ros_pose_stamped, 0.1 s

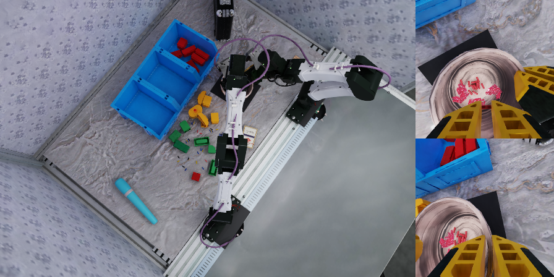R 273 -238 65, 67 18 -72, -7 -95 -31, 6. L 280 -164 96, 17 -36 -92, -40 -87 27, 10. Camera 87 285 1290, 11 -16 -98, -79 -61 1
right_pose: {position: {x: 0.2733, y: -0.2380, z: 0.0647}, orientation: {x: -0.922, y: 0.087, z: -0.352, w: 0.132}}
right_gripper: {position: 0.0062}
left_pose: {position: {x: 0.2797, y: -0.1637, z: 0.0964}, orientation: {x: 0.960, y: -0.189, z: 0.120, w: 0.166}}
left_gripper: {position: 0.0103}

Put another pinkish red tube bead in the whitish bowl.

right_gripper: {position: 0.0017}
left_pose: {position: {x: 0.2804, y: -0.1626, z: 0.0761}, orientation: {x: 0.965, y: -0.184, z: 0.105, w: 0.154}}
left_gripper: {position: 0.0000}
